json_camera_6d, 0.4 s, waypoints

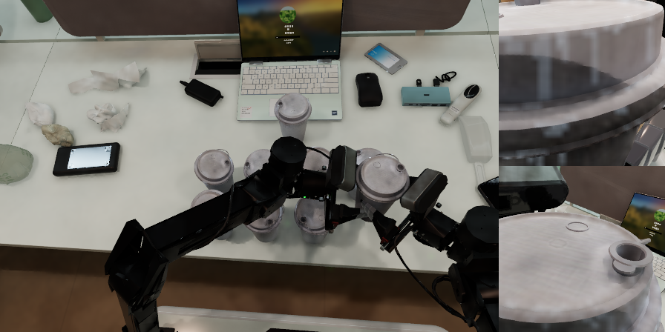R 238 45 717, -69 -53 50, 71 -65 28, 74. L 231 55 740, 98 17 -4, -17 87 -46, 68. Camera 930, -11 -46 -88
{"right": {"position": [0.238, 0.045, 0.717], "rotation": [-0.175, -0.540, -0.823, 0.707, -0.651, 0.277], "gripper": 0.074}, "left": {"position": [0.231, 0.055, 0.740], "rotation": [0.040, -0.456, -0.889, -0.169, 0.874, -0.456], "gripper": 0.068}}

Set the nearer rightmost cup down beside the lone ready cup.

{"right": {"position": [0.237, 0.044, 0.715], "rotation": [-0.170, -0.531, -0.830, 0.705, -0.654, 0.274], "gripper": 0.056}, "left": {"position": [0.231, 0.056, 0.740], "rotation": [0.048, -0.462, -0.886, -0.168, 0.870, -0.463], "gripper": 0.050}}
